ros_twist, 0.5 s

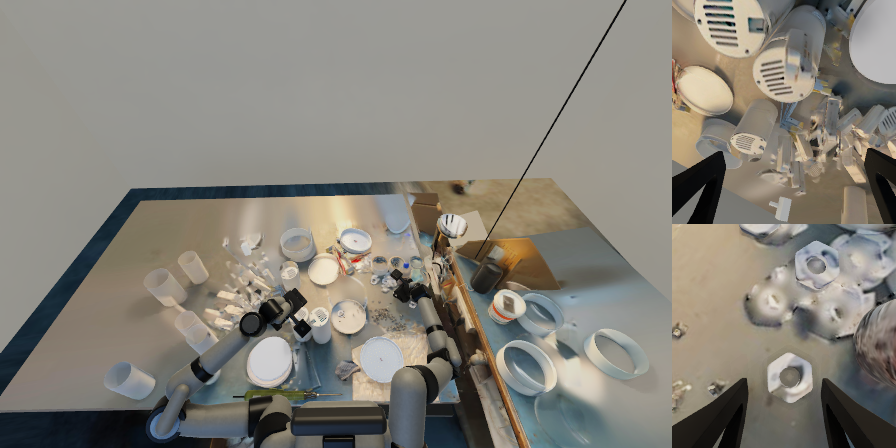R 582 -290 38, 36 34 -87, 69 -73 0, 46. L 364 175 317, 35 1 -94, -65 73 -23, 89. Camera -85 -7 1234, 69 1 -72, -1 -100 -2

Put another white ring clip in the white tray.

right_twist: {linear: {x: 0.004, y: -0.004, z: -0.013}, angular: {x: 0.00, y: 0.00, z: 0.00}}
right_gripper: {position: 0.037}
left_twist: {linear: {x: 0.000, y: 0.000, z: 0.000}, angular: {x: 0.00, y: 0.00, z: 0.00}}
left_gripper: {position: 0.089}
